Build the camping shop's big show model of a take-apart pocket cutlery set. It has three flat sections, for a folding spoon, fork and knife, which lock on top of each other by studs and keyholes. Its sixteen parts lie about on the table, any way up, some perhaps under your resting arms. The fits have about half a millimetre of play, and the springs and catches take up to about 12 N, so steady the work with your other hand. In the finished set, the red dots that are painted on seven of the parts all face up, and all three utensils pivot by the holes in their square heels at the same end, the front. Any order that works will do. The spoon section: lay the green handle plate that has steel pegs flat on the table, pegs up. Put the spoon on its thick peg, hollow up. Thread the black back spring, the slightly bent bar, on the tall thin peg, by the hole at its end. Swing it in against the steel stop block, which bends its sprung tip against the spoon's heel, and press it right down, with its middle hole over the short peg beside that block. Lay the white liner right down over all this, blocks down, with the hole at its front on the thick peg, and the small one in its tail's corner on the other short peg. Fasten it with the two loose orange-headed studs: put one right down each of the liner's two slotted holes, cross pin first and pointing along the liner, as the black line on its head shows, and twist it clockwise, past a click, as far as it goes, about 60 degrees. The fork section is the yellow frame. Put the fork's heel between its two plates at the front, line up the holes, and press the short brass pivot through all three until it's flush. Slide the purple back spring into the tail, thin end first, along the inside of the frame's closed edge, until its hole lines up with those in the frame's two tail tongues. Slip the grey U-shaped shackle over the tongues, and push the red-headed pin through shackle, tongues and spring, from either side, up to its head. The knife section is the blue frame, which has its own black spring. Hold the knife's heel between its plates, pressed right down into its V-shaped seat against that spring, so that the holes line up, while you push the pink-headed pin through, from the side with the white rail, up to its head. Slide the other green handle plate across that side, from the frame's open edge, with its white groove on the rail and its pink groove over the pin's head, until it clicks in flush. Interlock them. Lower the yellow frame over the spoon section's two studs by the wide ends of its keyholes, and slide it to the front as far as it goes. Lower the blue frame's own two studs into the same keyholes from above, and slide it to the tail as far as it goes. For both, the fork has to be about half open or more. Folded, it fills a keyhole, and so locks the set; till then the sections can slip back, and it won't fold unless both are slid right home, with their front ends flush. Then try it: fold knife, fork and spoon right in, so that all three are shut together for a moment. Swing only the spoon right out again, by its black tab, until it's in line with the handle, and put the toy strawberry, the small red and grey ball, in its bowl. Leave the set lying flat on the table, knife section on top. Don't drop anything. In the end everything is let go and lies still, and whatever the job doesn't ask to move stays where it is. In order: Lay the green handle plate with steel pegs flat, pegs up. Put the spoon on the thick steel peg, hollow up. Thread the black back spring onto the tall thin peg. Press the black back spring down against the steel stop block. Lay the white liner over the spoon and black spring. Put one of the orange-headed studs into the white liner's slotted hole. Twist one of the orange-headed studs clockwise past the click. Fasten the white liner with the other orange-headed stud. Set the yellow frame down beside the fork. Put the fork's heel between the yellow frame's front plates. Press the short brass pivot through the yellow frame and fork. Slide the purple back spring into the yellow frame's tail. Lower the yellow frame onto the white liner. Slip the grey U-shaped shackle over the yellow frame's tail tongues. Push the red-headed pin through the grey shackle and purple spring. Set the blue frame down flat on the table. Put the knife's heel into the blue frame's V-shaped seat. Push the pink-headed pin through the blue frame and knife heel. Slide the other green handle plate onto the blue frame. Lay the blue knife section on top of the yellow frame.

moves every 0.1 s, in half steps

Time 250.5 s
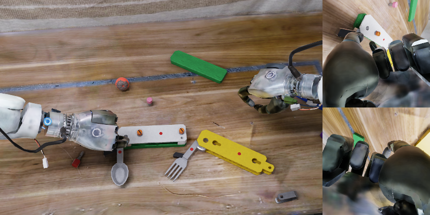C555 R560692384492599514563516424000e633613284 L467701365517582554598479501020e396600286

R526478516503526504500 L430492493489472494500
R524476517503524504500 L436494494490476497500
R522472519505522505500 L437496490491476495500
R528474518505524505500 L433494487491472493500e473504448
